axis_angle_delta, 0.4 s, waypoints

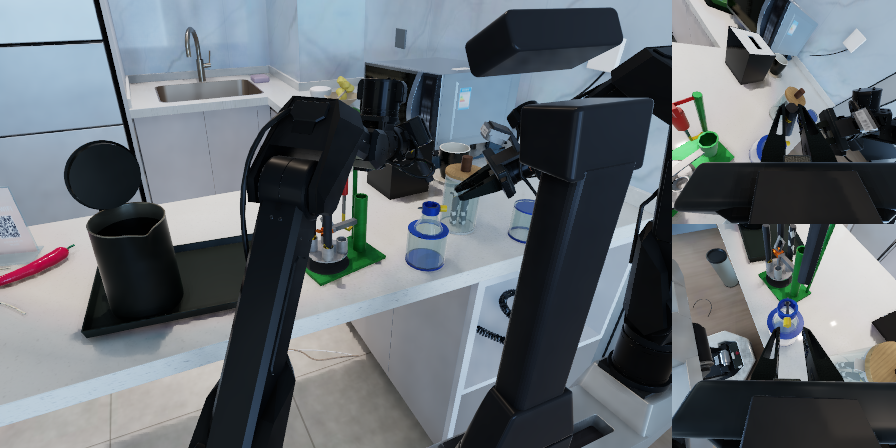R 345 -210 164, 38 77 -52, 91 -42 5, 28. L 409 -113 263, 63 -74 -23, -56 -64 52, 16. Camera -278 333 533, 80 -34 -49, -39 -92 0

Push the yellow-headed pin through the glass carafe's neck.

right position: 0.0 0.8 -1.8; rotation: 0.31 0.86 0.40 1.3; gripper: 2.8
left position: -4.2 -3.6 -1.1; rotation: 0.62 -0.60 -0.51 36.1; gripper: 0.0
